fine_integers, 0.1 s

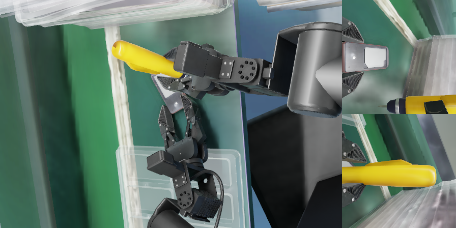R 342 93 137, 37 84 -40, 81 -50 -31, 37. L 269 172 21, 86 10 -50, 11 -99 0, 54. Camera 246 -296 898, 1 49 -87, -40 -80 -45
34208,9283,13676,-19682,-8453,-10320,3656,26939,17243,2085,-26687,-1443,-15397,5398

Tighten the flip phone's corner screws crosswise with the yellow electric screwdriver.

33088,8107,14259,-20883,-7143,-9579,1550,26931,17235,2078,-26676,-1471,-15408,3758
